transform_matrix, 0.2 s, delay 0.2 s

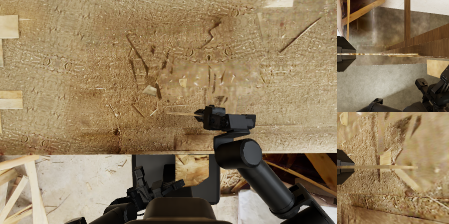R 222 -90 48, 3 42 -91, -100 9 1, 3. L -70 -19 -6, 35 -94 1, -1 0 100, 3. Camera 316 6 865, -10 2 -99, -2 -100 -2
right matrix: -0.090 -0.995 0.030 0.222 -0.902 0.094 0.422 -0.090 -0.423 0.011 -0.906 0.048; gripper: 0.003
left matrix: 0.939 -0.007 0.345 -0.070 0.345 0.004 -0.939 -0.019 0.005 1.000 0.006 -0.006; gripper: 0.003

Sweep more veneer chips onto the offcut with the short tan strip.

right matrix: -0.122 -0.991 0.052 0.288 -0.897 0.133 0.421 -0.088 -0.424 0.005 -0.906 0.047; gripper: 0.000
left matrix: 0.939 -0.008 0.344 -0.069 0.345 0.003 -0.939 -0.019 0.006 1.000 0.005 -0.006; gripper: 0.000
